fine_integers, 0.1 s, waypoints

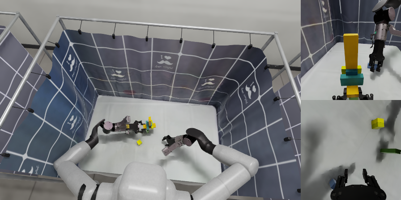R 357 -114 52, 7 53 -84, 70 58 42, 39. L 436 55 109, 23 -91 -34, -97 -25 0, 30. Camera 40 -15 1272, 47 3 -88, 10 -99 2
35713,-11374,5181,-11192,-26551,-8061,3923,43634,5486,10884,16773,-12994,11721,2992

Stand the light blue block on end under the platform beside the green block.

34917,-13463,6181,-8043,-28874,-5280,3974,43677,5414,10882,16836,-13008,11678,0
